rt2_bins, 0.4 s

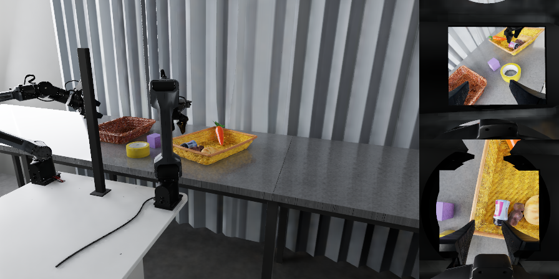R 312 -195 123, 34 -7 -94, -28 -96 -3, 57. L 195 142 217, 71 -54 -45, -70 -60 -38, 90. Camera -857 -723 493, 91 29 -31, 31 -95 1

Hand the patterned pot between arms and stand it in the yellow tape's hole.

0 136 99 125 126 136 120 109 126 109 136 141 128 102 27
